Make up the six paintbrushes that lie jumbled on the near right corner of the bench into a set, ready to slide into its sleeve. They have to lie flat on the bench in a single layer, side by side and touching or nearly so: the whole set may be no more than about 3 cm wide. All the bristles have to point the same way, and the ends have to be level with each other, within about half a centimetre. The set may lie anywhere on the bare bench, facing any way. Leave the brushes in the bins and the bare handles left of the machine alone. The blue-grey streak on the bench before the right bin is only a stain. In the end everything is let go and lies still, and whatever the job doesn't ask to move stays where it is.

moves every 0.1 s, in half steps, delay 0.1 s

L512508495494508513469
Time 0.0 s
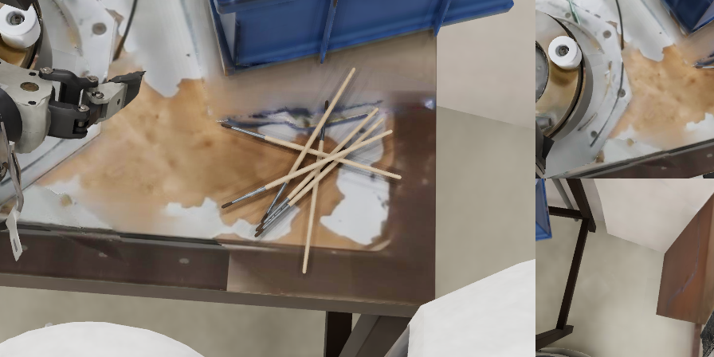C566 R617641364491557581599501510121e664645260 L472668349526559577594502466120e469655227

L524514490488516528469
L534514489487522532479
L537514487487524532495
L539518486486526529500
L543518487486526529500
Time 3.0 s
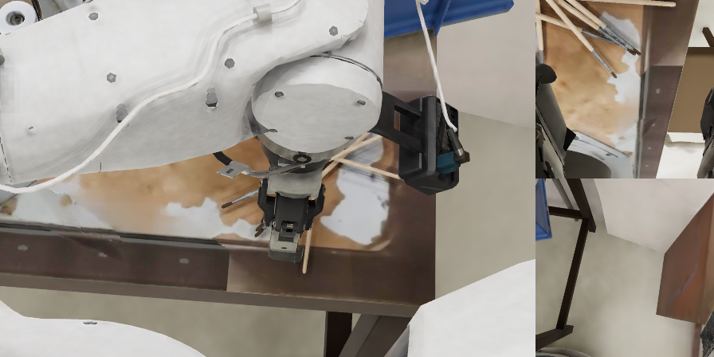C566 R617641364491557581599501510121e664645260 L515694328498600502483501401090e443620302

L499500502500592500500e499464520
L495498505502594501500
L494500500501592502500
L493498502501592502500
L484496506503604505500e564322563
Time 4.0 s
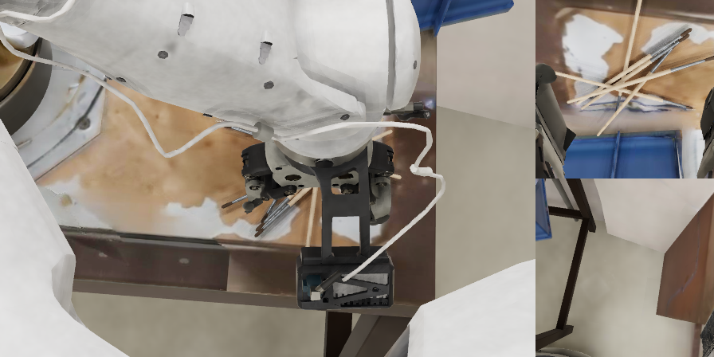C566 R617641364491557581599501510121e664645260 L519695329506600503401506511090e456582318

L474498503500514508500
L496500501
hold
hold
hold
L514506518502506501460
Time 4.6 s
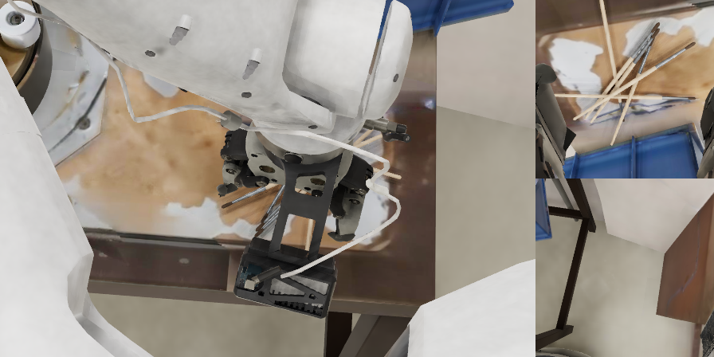C566 R617641364491557581599501510121e664645260 L515694329502600501404501527090e461575319

L530514533502510501460
L543522547502518501460
L548524551500526500460
L536518541500522500463
L529518537502524501477
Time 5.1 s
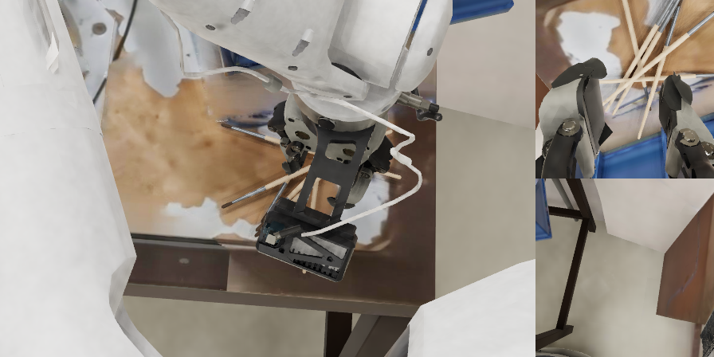C566 R617641364491557581599501510121e664645260 L524698339502600502409501541027e471577323

L530520535502530501491
L520516524502520501500
L516514519502522501500
L516514517500528500500
L513510514500520500500
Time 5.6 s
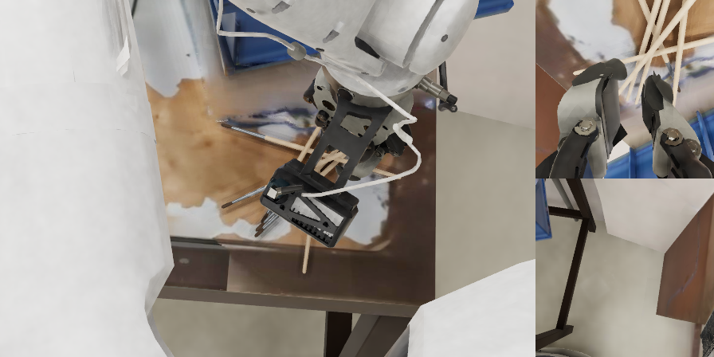C566 R617641364491557581599501510121e664645260 L530701346504600503420501560011e480578326

L509510513500522500500
L509510511500528500500
L506508508502520501500
L505508505502522501500
L507508506500528500500
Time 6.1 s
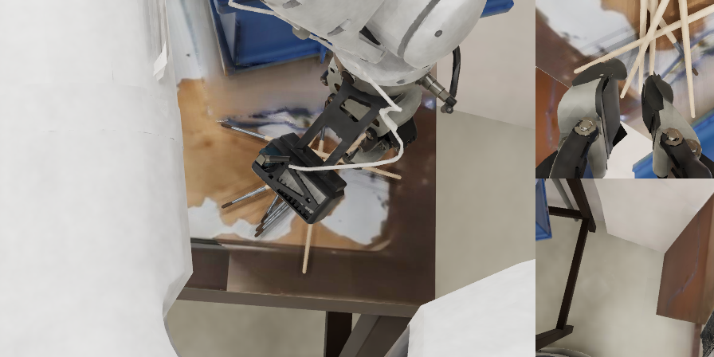C566 R617641364491557581599501510121e664645260 L533703349505600503434501575011e485579326

L505504505500520500500
L504504507500522500500
L506506508501530498500
L506508510502526499500
L502510507502520501500
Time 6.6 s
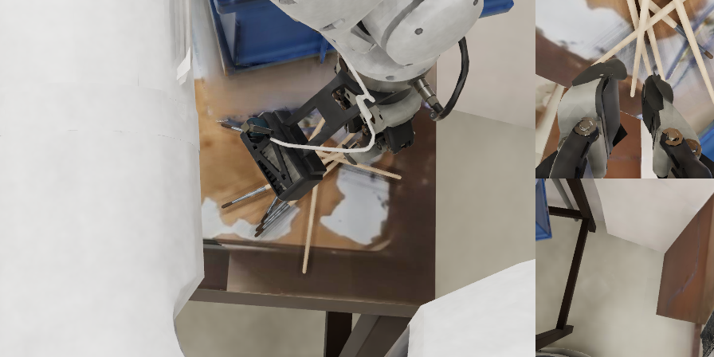C566 R617641364491557581599501510121e664645260 L534705350507600502454501589011e488579326

L501506502500512500500
L500504500
hold
hold
hold
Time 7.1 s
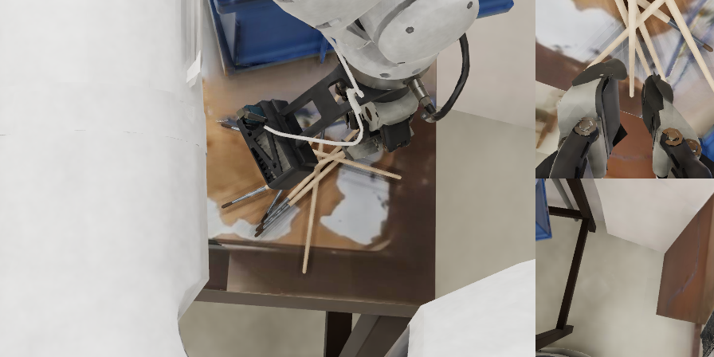C566 R617641364491557581599501510121e664645260 L535705351507600502460501592011e489579326

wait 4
L501508498
L500514500
L498516499
L500510500
L501510498
L500510500
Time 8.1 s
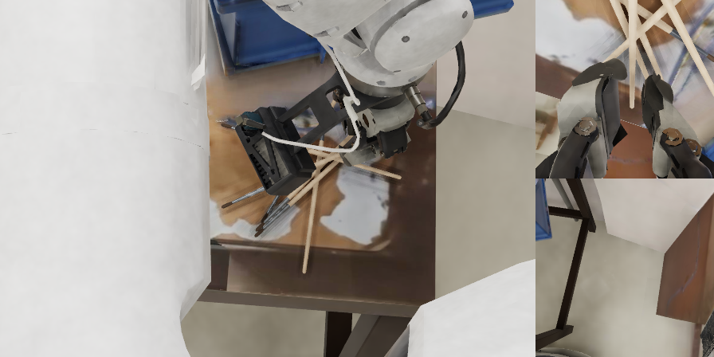C566 R617641364491557581599501510121e664645260 L535708351507600502460501592011e489581327

L498510499
L500508500e515500500
L500506500e515498500
hold
L499498504
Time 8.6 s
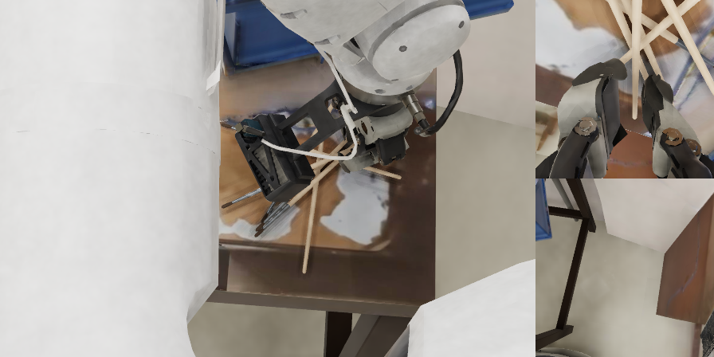C566 R617641364491557581599501510121e664645260 L534711351507600502460501592011e491582327

hold
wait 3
L502500501499498502489
L502500501499498502489
hold
hold
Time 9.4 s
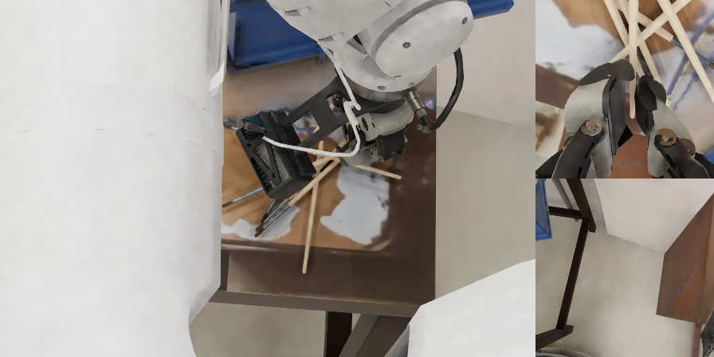C566 R617641364491557581599501510121e664645260 L534710351506600502460501591002e492582327

hold
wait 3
L487490501500496500498
L476482504500492500498
L450480509500482500498
L430486512500472500498
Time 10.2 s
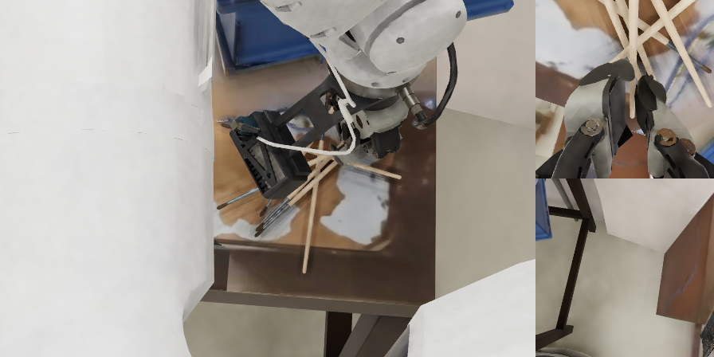C566 R617641364491557581599501510121e664645260 L532708351506600502456501590002e489580327

L437492510499476502498
L439494510499480502498
L433496511500478500498
L420498513501476502498
L448500507499486502498
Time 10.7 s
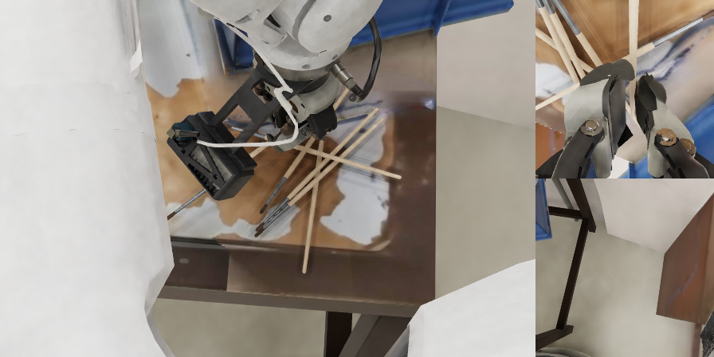C566 R617641364491557581599501510121e664645260 L515707354505600503438501578002e478578325

L450502507500484500498
L437502510500476500498
L429504510499474502498
L437504510499472502498
L441504511499470502498
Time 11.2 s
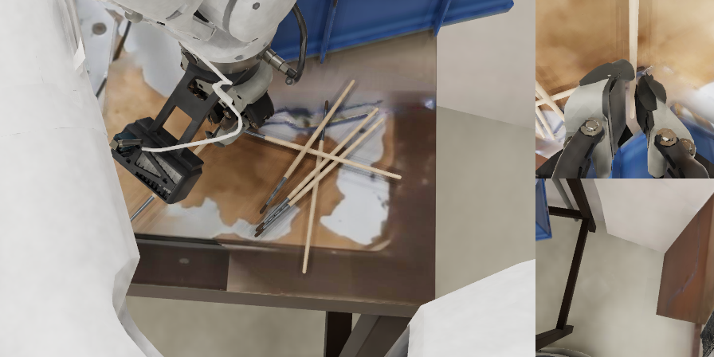C566 R617641364491557581599501510121e664645260 L501708355504600503425501566002e469578323

L457504507500480500498
L464506505500476500498e471510492
L466506503499470502498
L477504502498480499498
L482502503498478499498
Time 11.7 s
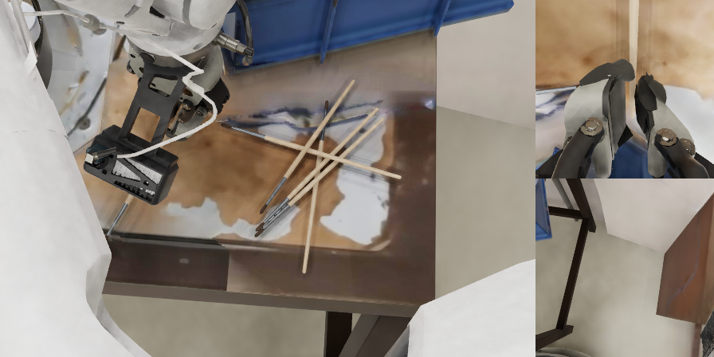C566 R617641364491557581599501510121e664645260 L491709357502600503412500547002e463579321

L480504505500470500498
L485504502500480500498
L489504501500478500498
L489502503500472500498
L491502502500480500498
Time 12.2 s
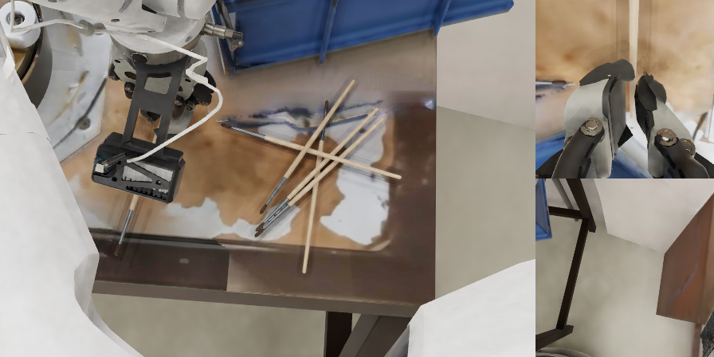C566 R617641364491557581599501510121e664645260 L488709357501600503404500527002e460581320

L491502502498478499498
L489504501498468499498
L487506503500472500498
L491508502500480500498
L495504503500490500498
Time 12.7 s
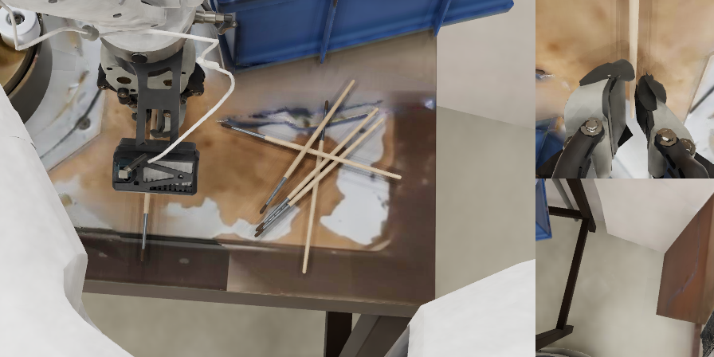C566 R617641364491557581599501510121e664645260 L485710357501600502400501505002e457583319

hold
hold
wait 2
L498506499500498500509
L498510499
L498512499
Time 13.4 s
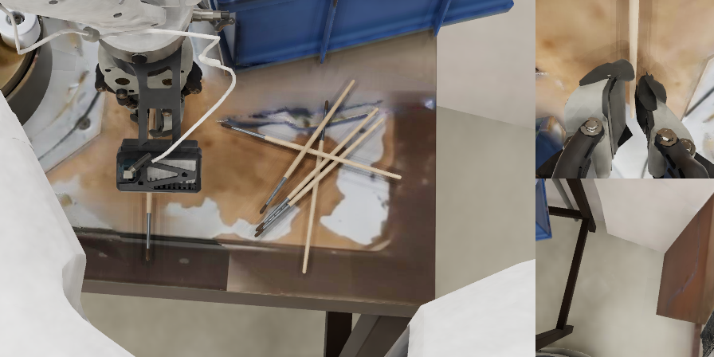C566 R617641364491557581599501510121e664645260 L485711358501600502400501501003e457584319

L500510500
L504508499
L504504499
hold
hold
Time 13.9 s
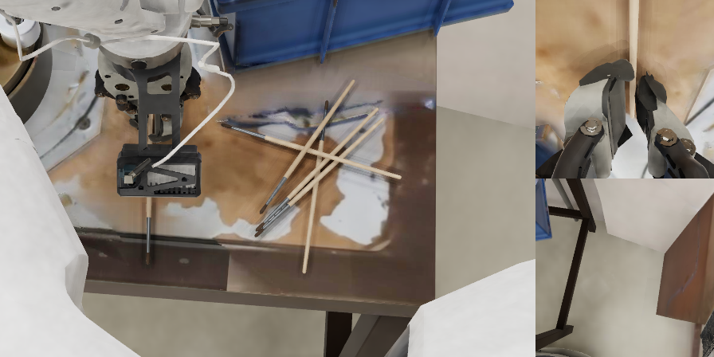C566 R617641364491557581599501510121e664645260 L485713358500600502400500501003e457586319

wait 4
L500500500500500500514
L500500500500500500508
L500498500
hold
L511486499500504500500
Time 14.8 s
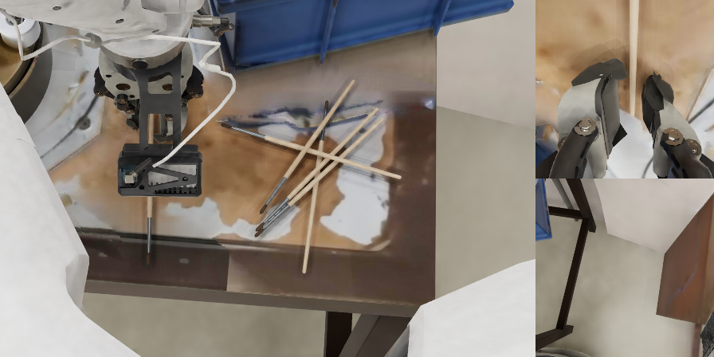C566 R617641364491557581599501510121e664645260 L485713358500600502400500501011e458585320

L523476498502506499500
L546474498504512499500
L563476497504518501500
L561482496502516501500
L561486498502514499500
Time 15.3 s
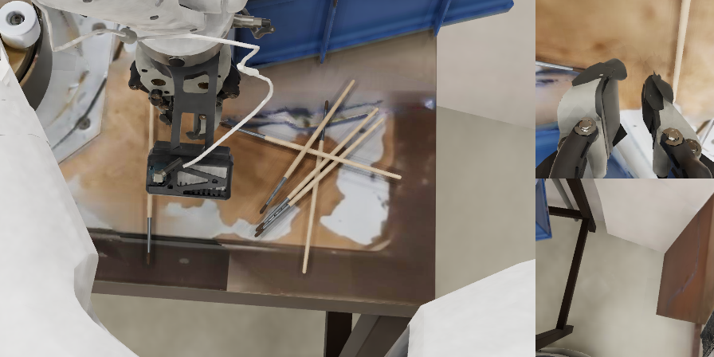C566 R617641364491557581599501510121e664645260 L494708357501600504400501510011e461582321

L566488495504516499500
L572486495504516499500
L568488494504520499500
L561490496504520499500
L540494497502514501500
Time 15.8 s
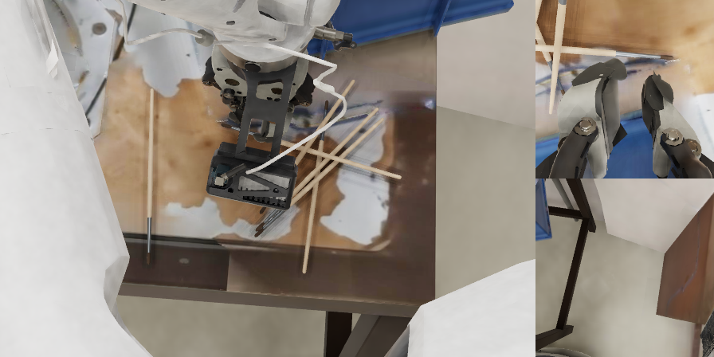C566 R617641364491557581599501510121e664645260 L510706355502600506403501524011e468581323

L534496499502516499500
L531498500504520499500e514504504
L525496501504514499500
L522500496502514499500
L519500497502518501500
